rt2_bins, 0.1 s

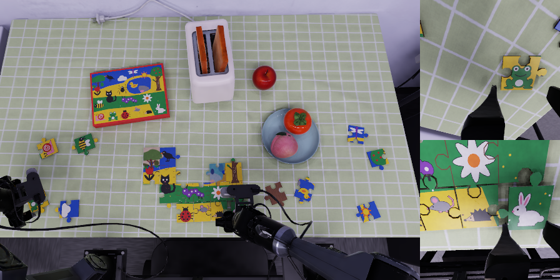R 119 -92 18, -2 -2 -100, 0 -100 2, 49. L 181 527 28, -5 9 -99, -90 -43 1, 69. Camera 149 -3 848, 25 -1 -97, -2 -100 0

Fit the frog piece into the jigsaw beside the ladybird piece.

0 128 128 128 128 128 128 147 128 128 128 128 128 128 78
